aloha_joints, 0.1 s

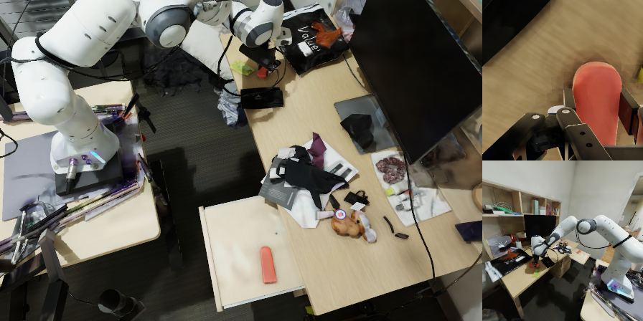R joints 10 61 10 -78 -9 140 -9, 687 227 20, 0 4 -100, -53 85 4, 39. Camera 308 -645 1024, 14 43 -89, 95 -30 0
[0.170, 1.059, 0.174, -1.369, -0.166, 2.439, -0.164, 0.45]

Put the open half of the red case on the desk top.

[0.201, 1.071, 0.143, -1.325, -0.186, 2.396, -0.129, 0.00]
